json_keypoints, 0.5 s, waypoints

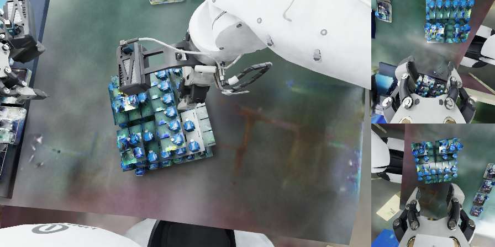R 369 -75 256, -9 47 -88, 98 18 0, 70. L 384 179 285, 13 -43 -90, -96 -29 0, 72. Camera 146 -200 843, 25 18 -95, 5 -98 -17
{"right": {"points": [379.7, -130.9, 361.5, 324.8, -83.0, 256.2, 412.9, -66.6, 255.8]}, "left": {"points": [369.0, 229.8, 392.0, 340.2, 165.4, 284.7, 427.9, 191.8, 284.4]}}

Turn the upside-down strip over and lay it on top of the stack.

{"right": {"points": [386.5, -141.1, 365.6, 331.2, -90.4, 261.7, 419.7, -74.4, 261.4]}, "left": {"points": [368.4, 229.1, 392.2, 339.4, 164.6, 284.9, 427.4, 191.1, 284.5]}}
